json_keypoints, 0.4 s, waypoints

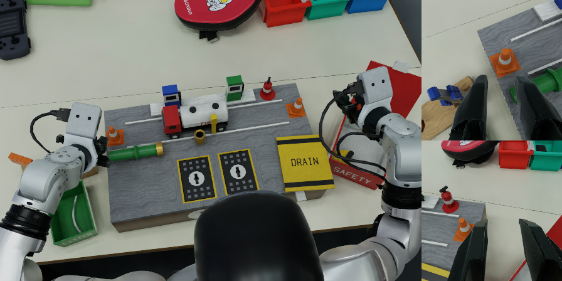R 363 -274 190, 89 18 -42, 20 -98 0, 28. L 343 223 159, 71 -16 -69, -32 -94 -11, 23. Camera -55 55 849, 46 -7 -88, -14 -99 0
{"right": {"points": [256.1, -295.2, 240.1, 358.2, -249.9, 190.0, 367.8, -297.2, 190.1]}, "left": {"points": [258.6, 242.0, 241.3, 336.5, 202.4, 156.2, 350.2, 243.0, 160.8]}}

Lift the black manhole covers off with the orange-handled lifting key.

{"right": {"points": [256.2, -295.3, 239.9, 358.2, -249.5, 189.8, 368.0, -297.9, 189.9]}, "left": {"points": [268.4, 291.4, 264.5, 314.8, 257.8, 155.7, 348.8, 297.1, 171.6]}}
